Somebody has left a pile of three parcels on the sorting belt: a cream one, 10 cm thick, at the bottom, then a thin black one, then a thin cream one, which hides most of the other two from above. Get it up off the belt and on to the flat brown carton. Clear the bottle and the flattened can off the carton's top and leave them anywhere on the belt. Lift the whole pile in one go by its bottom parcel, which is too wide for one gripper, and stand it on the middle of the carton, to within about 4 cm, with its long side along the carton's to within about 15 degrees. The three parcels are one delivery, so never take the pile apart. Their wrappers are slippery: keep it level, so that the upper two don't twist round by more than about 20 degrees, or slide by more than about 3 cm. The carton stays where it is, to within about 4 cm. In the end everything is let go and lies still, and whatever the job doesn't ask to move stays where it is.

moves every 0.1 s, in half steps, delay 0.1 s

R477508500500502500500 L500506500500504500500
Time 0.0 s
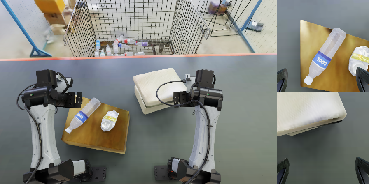C556 R557656346499587549600499504098 L421659345498588548600503500098

R452516498500504500500 L500510500501506498500
R416526494504510500500 L502516501503512499500
R397526492509518501500 L503514502507518500500
R384532489509526501500 L506518499508526498500
R385534491509534501500 L508520498511530497500
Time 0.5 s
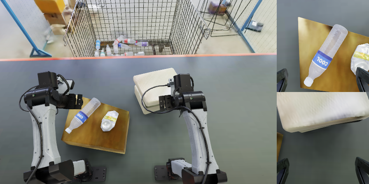C556 R535663345496588548599498511098 L420665345500589546600502495098

R387538495509540501500 L510526499512536496500
R389538504511544502500 L514530500510540495500
R387540507511544502500 L514532500512542496494
R384540508512542503500 L515532502514544497494
R379534509516538505500 L516532501515546495500
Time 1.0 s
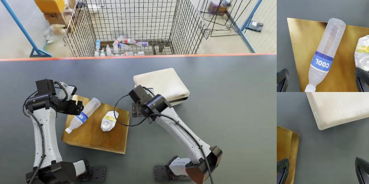C556 R507675341506588547600493501098 L420674344512588547597500477093

R372524512519536507500 L516530501515546495500
R366516515521534511500 L517526503515544495500
R364516514521532511500 L516522505517542496500
R366518510519532512500 L515520507515538495500
R367518509517530511500 L513520506512532496500
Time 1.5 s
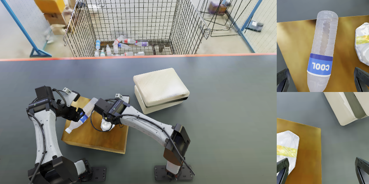C556 R478686340514586549599491488098 L421683343524585546590498456093

R389512511517526511500 L512514507512528496500
R411506510517522511500 L510510506511522497500
R450492511515516510500 L507502507509516496500
R474482512514512511500 L506496509508512495500
R490478512512508507500 L505494508508508495500
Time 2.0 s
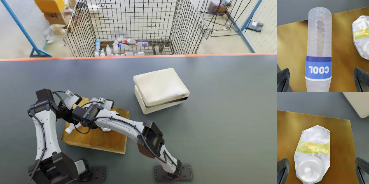C556 R462691340517584551597494478098 L422686343530584545584499446093

R493478512510506506500 L505492508508506495500
R493480512510504506500 L506490506507504497500
R494482510510504504500 L506492506507504497500
R496486507508502503500 L504492505507504497500
R495492504 L502494504
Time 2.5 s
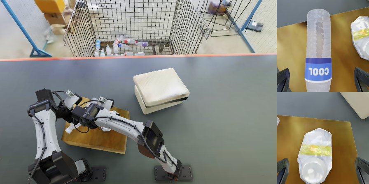C556 R462689341516583554597497476098 L422685343532583546583499445093

L501496503
hold
hold
hold
R493520500 L500518507
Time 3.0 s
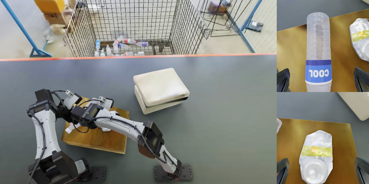C556 R462689341516582555597497476098 L422685344533582547583499444093

R487540501 L500538514
R483568501 L507566516
R487592499497502493500 L508582517492498497500
R495592497495502492500 L511582509490498496500
R502584497497502493500 L509574501490498496500
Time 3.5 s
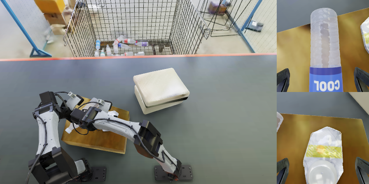C556 R457699342515582555597499476098 L422696348532581549582502443093

R508570495 L508564495491498499500
R509562496 L506560494491498499500
R510550495 L506546494491498499500
R510538495496500495500 L504534493491496499500
R509528496496500495460 L505520496493498500460
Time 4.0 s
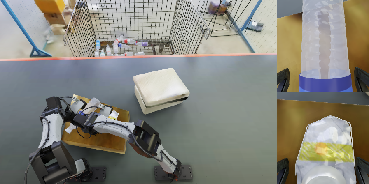C556 R457707342515581556597499475098 L422705348533581548582500443093

R509528496495500497460 L505516496494498501460
R513528494494500494460 L502512497494498501460
R513528494494500494460 L502514497494498501460
R513528494494500494460 L502512497494498501460
R513528494494500494490 L503512495493498500460
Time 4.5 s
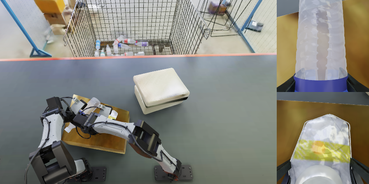C556 R457708342515581557597500475079 L422706348533581549582500443048

R511510493492498495490 L503496495494498501460
R510494492490498496490 L503480495494498501490
R508464491490498496490 L502450497
R506434494492498497490 L497422501
R492424502497500505490 L493414512506500506490
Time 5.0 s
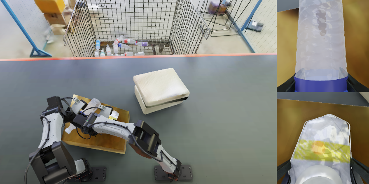C556 R460705340519582554597493476079 L424703345534584542583494445048

R486428508501500510490 L489414521512500507490
R489454507500500507490 L492438516511500505490
R491474506 L493456512510500504490
R494484506 L494468510510500504490
R496486507 L494468510510500504490
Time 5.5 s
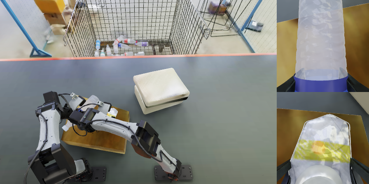C556 R458698340517582554597495476079 L423696346534584543583495445048

R496484507 L494468510510500504490
R496482507 L493468512510500504490
R498486506 L495472508508500503490
R500490504 L497482505506500502490
R501494503 L501490503
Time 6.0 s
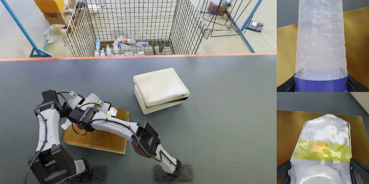C556 R458696341516582554597497475079 L423693348532583546583498444048

R500494500 L502494501
L502496501
hold
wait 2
R521498492502494501490 L500500523500496500490
R546498484502490501490 L496502545500490500490
